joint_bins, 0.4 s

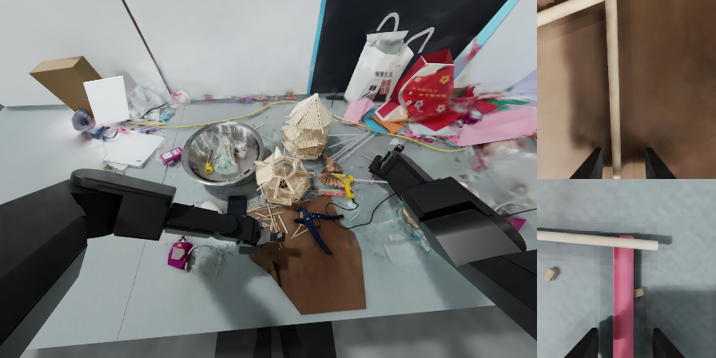R joints -30 26 24 -42 -51 -32 42, 605 -447 14, 29 -23 -93, -63 -77 0, 31. L joints 44 -27 -112 96 36 0 -54, 321 75 15, 0 -10 -99, -100 5 0, 24. Torso joints 0. Base. Camera 217 25 650, 49 1 -87, 0 -100 -1

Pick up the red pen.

128 128 128 128 128 128 127 28 128 128 129 128 129 126 128 14 128 128 128 128
